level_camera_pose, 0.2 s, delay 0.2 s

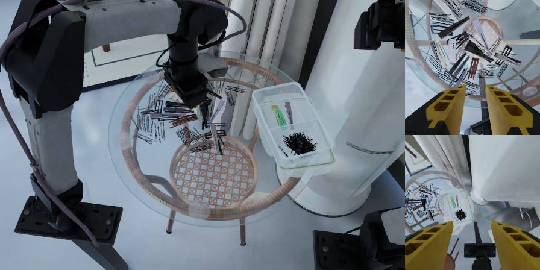R 312 386 439, 7 89 45, 99 -3 -11, 60. L -36 593 491, 1 100 1, 57 1 -82, 32. Camera 695, 0 84 55, 100 0 0
R578597360507589545599497489060 L491648373501600501557501418032

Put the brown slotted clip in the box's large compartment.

L485655371500600502535502406031
